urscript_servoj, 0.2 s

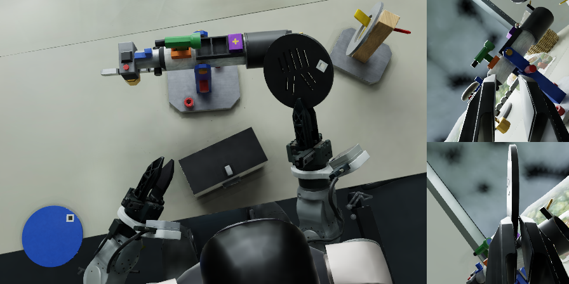R joints 24 -2 17 -43 40 -16 7, 249 -132 231, 88 1 48, 35 -70 -62, 5. L joints 24 32 0 -21 25 -46 2, 211 92 160, 71 -64 30, -19 -59 -79, 18. Camera 77 42 933, 20 -4 -98, -21 -98 0
servoj([0.4161, -0.0356, 0.2890, -0.7465, 0.6930, -0.2784, 0.1298]) # right
rq_move(239) # right
servoj([0.4163, 0.5666, 0.0083, -0.3632, 0.4431, -0.8105, 0.0391]) # left
rq_move(199) # left

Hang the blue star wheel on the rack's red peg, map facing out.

servoj([0.4285, -0.0585, 0.2695, -0.7906, 0.3618, -0.2991, -0.0501]) # right
rq_move(255) # right
servoj([0.5563, 0.6331, -0.0581, -0.1884, 0.1397, -1.0229, 0.0724]) # left
rq_move(197) # left
